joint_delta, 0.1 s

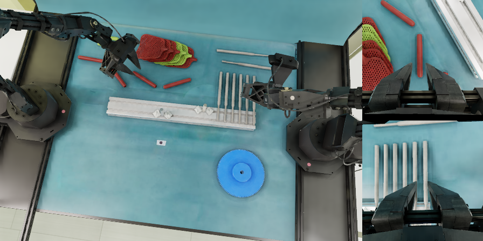R joints -12 -16 59 -38 40 109, 132 -252 66, 44 12 -89, -4 -99 -15, 19. L joints 49 4 44 -58 42 124, 172 163 59, -19 -57 -80, -87 47 -12, 20. Camera -239 -27 897, 29 2 -96, 11 -99 1

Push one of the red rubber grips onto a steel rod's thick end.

R499526490513507479499 L497536480516503473499
